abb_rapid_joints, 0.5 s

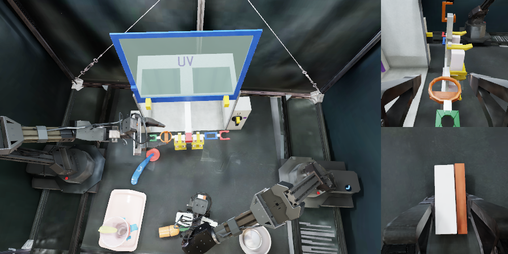R joints 29 47 -19 150 -94 -43, -119 -45 19, 66 -15 -73, -19 -98 3, 31. L joints 29 -17 65 35 -39 -22, 114 111 192, 13 -97 -22, -99 -13 -3, 61. Camera -192 -4 1000, 39 2 -92, 6 -100 1
T_ROB_R: MoveAbsJ [29.4,46.8,-19.2,149.6,-94.3,-42.8], vmax, fine, tool0;
T_ROB_R: g_MoveTo 31.0;
T_ROB_L: MoveAbsJ [29.5,-16.8,64.6,34.6,-39.1,-21.7], vmax, fine, tool0;
T_ROB_L: g_MoveTo 61.3;

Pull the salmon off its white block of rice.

T_ROB_R: MoveAbsJ [31.3,36.8,-7.7,145.0,-85.5,-40.8], vmax, fine, tool0;
T_ROB_R: g_MoveTo 0.0;
T_ROB_L: MoveAbsJ [32.2,-21.0,71.6,50.4,-55.8,-21.9], vmax, fine, tool0;
T_ROB_L: g_MoveTo 62.1;
